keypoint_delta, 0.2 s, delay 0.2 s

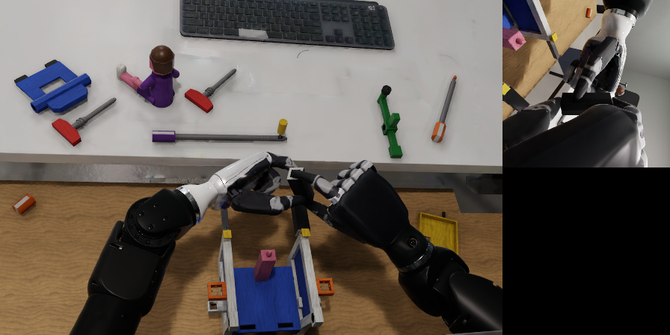R 160 617 409, -78 44 46, -45 -89 8, 57, tips -22 79 169, -24 151 176, -27 102 120, -46 104 116, -64 103 111. L 166 627 414, 97 4 -22, 23 -2 97, 18, tips -5 94 163, -4 135 174, 7 99 121, 26 105 118, 44 109 116. Camera 713, 12 81 58, 99 -14 0

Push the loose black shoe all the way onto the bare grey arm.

R500501500503505500498495501t500500500i500500500 L500500500496501483504500518t500500500m500500500
